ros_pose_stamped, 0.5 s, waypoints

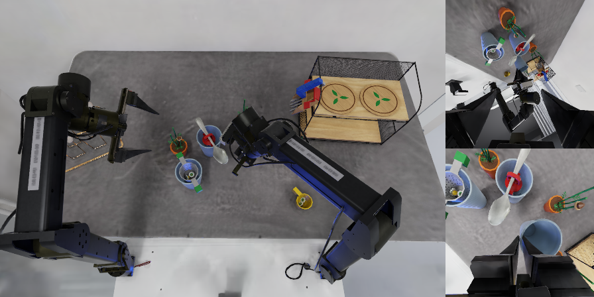R 316 -55 141, 26 20 -95, 80 -59 10, 3. L 299 189 308, 14 -75 -64, 88 -21 44, 90. Camera -7 2 887, 41 1 -91, 1 -100 -1
right_pose: {position: {x: 0.3159, y: -0.0554, z: 0.1407}, orientation: {x: -0.876, y: -0.453, z: -0.161, w: 0.028}}
right_gripper: {position: 0.0034}
left_pose: {position: {x: 0.2986, y: 0.1891, z: 0.3075}, orientation: {x: 0.760, y: 0.494, z: -0.160, w: 0.391}}
left_gripper: {position: 0.0898}

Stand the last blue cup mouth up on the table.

right_pose: {position: {x: 0.3151, y: -0.0598, z: 0.1240}, orientation: {x: -0.881, y: -0.451, z: -0.139, w: 0.004}}
right_gripper: {position: 0.0000}
left_pose: {position: {x: 0.2980, y: 0.1897, z: 0.3079}, orientation: {x: 0.759, y: 0.496, z: -0.162, w: 0.390}}
left_gripper: {position: 0.0905}
